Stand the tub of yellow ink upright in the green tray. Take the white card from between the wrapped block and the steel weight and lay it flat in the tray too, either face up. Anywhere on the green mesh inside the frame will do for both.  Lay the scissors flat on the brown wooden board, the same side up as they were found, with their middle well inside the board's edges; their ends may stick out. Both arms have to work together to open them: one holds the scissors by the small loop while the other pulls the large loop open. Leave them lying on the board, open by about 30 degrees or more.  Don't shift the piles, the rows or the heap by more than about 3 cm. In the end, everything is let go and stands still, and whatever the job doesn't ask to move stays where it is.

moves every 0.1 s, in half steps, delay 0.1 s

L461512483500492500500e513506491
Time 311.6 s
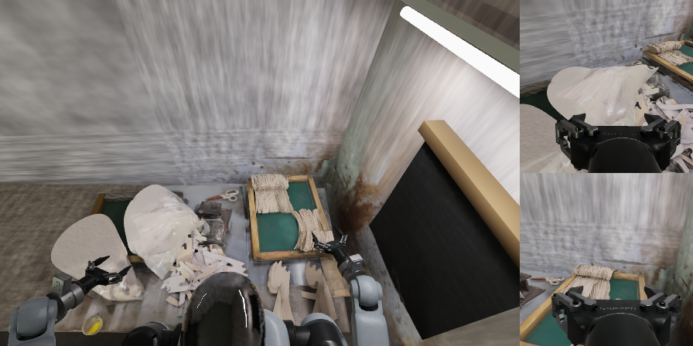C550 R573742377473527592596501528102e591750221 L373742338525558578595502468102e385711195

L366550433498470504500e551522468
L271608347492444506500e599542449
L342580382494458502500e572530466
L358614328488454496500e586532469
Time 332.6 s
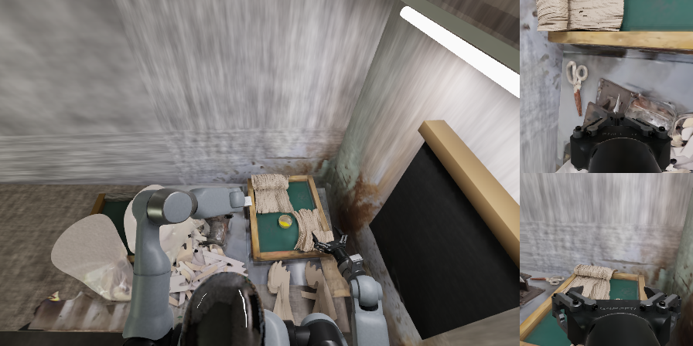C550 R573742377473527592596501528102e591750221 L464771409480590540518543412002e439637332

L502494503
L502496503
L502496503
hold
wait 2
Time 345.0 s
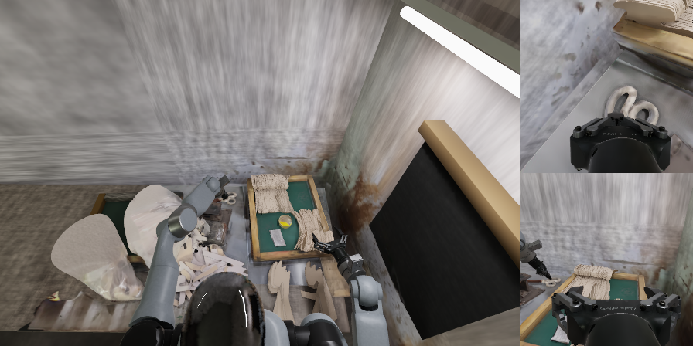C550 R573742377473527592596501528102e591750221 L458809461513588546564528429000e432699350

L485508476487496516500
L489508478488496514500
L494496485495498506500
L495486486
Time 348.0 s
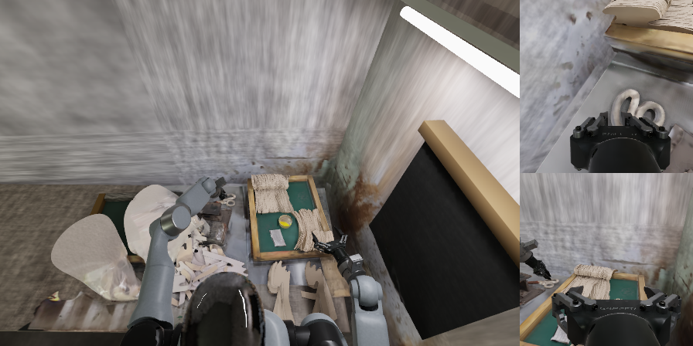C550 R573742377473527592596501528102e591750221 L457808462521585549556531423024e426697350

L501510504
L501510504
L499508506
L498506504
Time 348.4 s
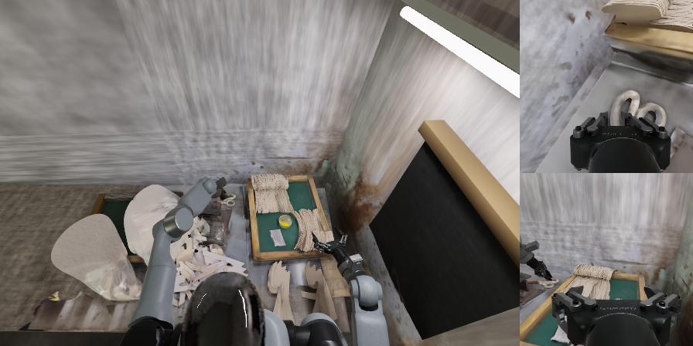C550 R573742377473527592596501528102e591750221 L458809463521585549556531423024e427700349

L498506504
L501508504
L500510503
L498506501500500500476
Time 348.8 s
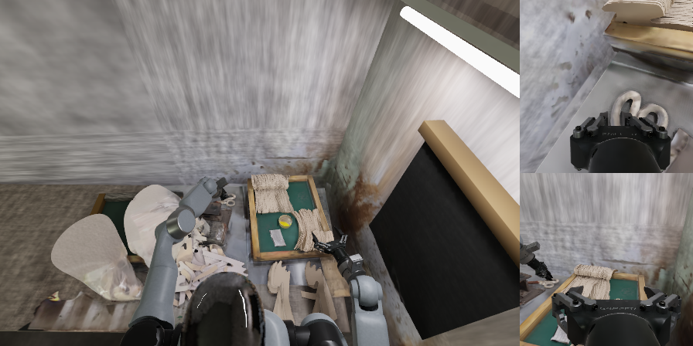C550 R573742377473527592596501528102e591750221 L458810464521584549556531423024e429702349

L497504500500500500476
L499504498499500498482
L499504498499500498482
L499504498500500500482
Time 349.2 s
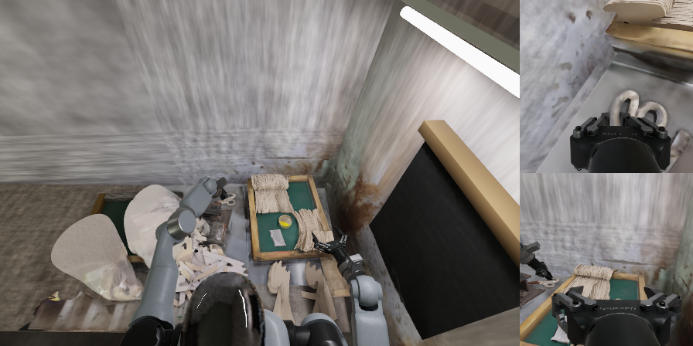C550 R573742377473527592596501528102e591750221 L458810464521584549556531423019e429703349

L500504497
L502504496
L502504496
L500504497
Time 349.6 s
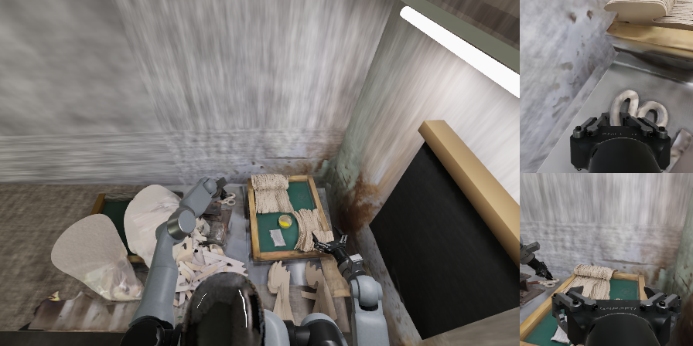C550 R573742377473527592596501528102e591750221 L458810464521584550556531423019e429702349

L500502497
hold
L500502497
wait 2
L509460509500506500490e502480503
L522368521499520498490e499428506
L524286534504530499483e496386505
L508290546510522500484e494392502
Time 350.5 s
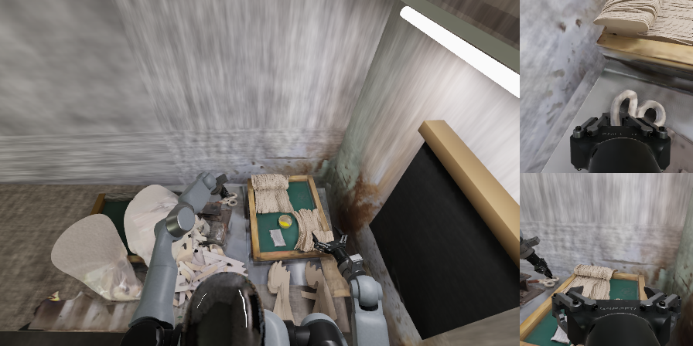C550 R573742377473527592596501528102e591750221 L463791464529585543545528415017e429695350

L496394525507508503484e496450498
L493480507
L499494506
L496484512
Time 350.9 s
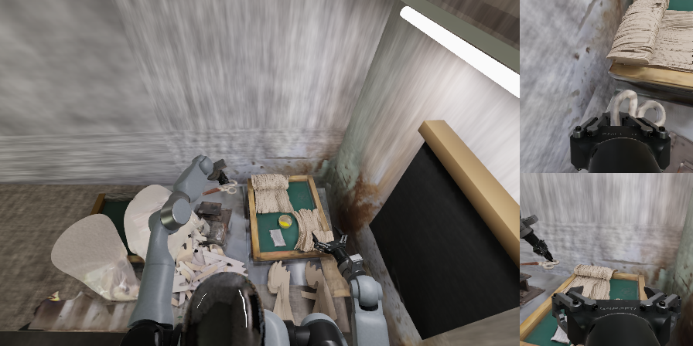C550 R573742377473527592596501528102e591750221 L463780465530585543541529414017e428685350

L496482512
L496482512
L495484511
L496490508
L496494505
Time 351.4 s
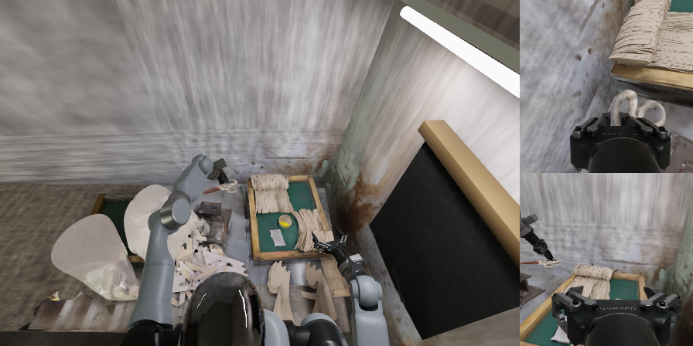C550 R573742377473527592596501528102e591750221 L462778467529585544542530414017e428685350

hold
hold
hold
L505498497e500498500
L519496489499502498490e499486498
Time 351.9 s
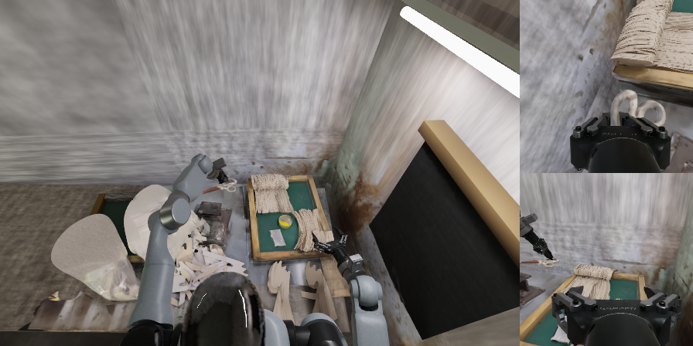C550 R573742377473527592596501528102e591750221 L462778467529584545542531415017e428683350

L537490476497504500490e498470497
L551486461497508502490e497454495
L567482445496510501490e496442491
L575480429494512502490e494434487
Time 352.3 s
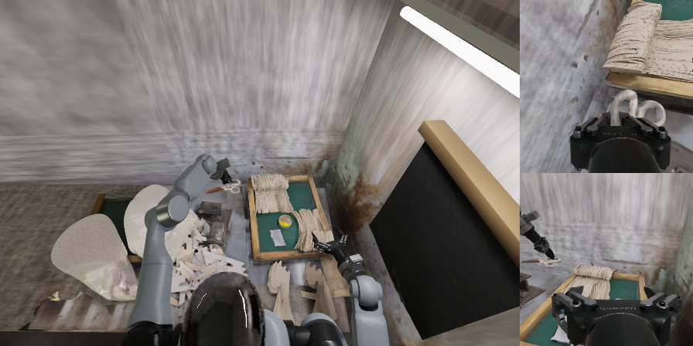C550 R573742377473527592596501528102e591750221 L471774461531585543538531413017e427675348

L580478416495514503490e493428483
L584472404497516507490e492424479
L578474393496518508490e491424474
L574476386496520508490e492430471
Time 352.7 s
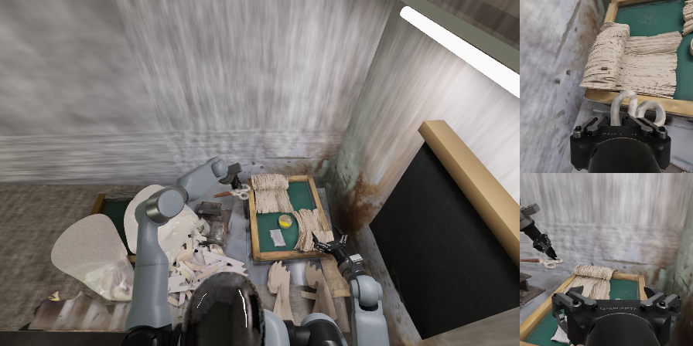C550 R573742377473527592596501528102e591750221 L486767444531587539528531409017e425661344

L559478389499518508490e491434470
L548480395501516509490e491440470
L537486407501514509490e493452473
L525492425500512507490e496466481
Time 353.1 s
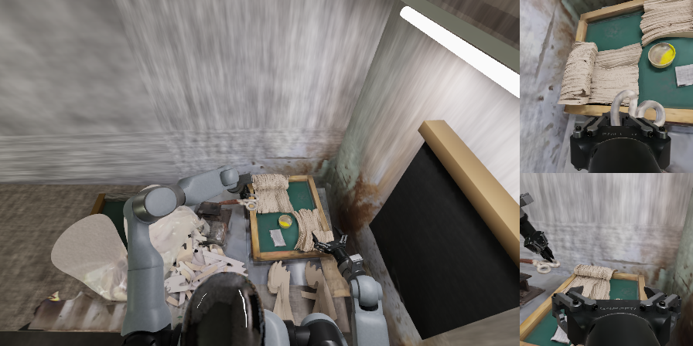C550 R573742377473527592596501528102e591750221 L495762427530588537517533407017e424650340

L514496454498508504490e496480488
L503500480e498494497
L499502496
hold
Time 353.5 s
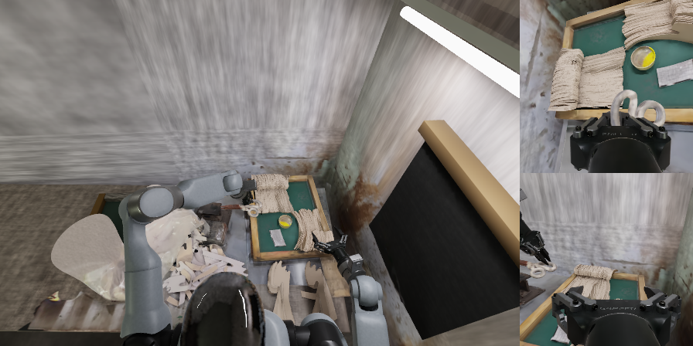C550 R573742377473527592596501528102e591750221 L498761420530589535512533406017e424646337

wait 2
R497498502e501502504
R486490512503500505500e502508513
R471478528506500513500e505516528
R455466540508498519500e507524544
